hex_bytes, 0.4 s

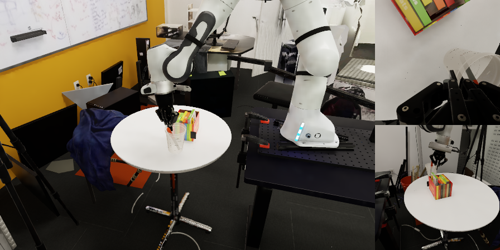R -76 571 936, 13 98 -14, 69 -19 -70, 6. Camera 681, 0 51 86, 100 0 0

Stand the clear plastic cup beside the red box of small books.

8077DB8BD800800800FF8
